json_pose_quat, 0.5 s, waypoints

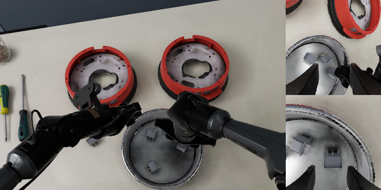R 235 -121 64, 5 -2 -100, -47 -88 0, 40. L 279 17 184, 39 -57 -72, 8 -76 65, 40. Camera 14 -12 852, 43 -1 -90, -12 -99 -4
{"right": {"position": [0.235, -0.121, 0.064], "rotation": [0.005, 0.970, -0.241, 0.026], "gripper": 0.040}, "left": {"position": [0.279, 0.017, 0.184], "rotation": [0.330, 0.922, 0.106, 0.175], "gripper": 0.040}}

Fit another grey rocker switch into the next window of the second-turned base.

{"right": {"position": [0.232, -0.122, 0.018], "rotation": [0.006, 0.980, -0.196, 0.023], "gripper": 0.041}, "left": {"gripper": 0.041}}
